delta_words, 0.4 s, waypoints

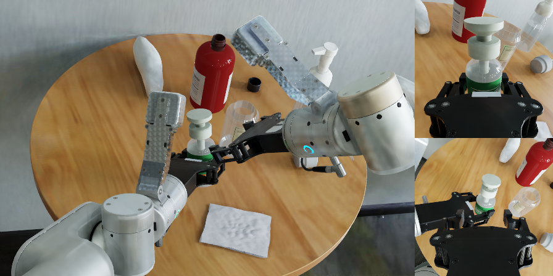R 113 544 513, -41 73 55, 73 -10 68, 57. L 76 647 562, 36 41 84, 93 -26 -28, 44. Camera 717, 10 73 68, 99 -13 0

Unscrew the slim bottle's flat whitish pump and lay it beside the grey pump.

R left 9 down 35 near 14 tipaway 8 cw 12 tipleft 9 L right 14 down 4 near 4 tipaway 14 cw 9 tipleft 6 close 44
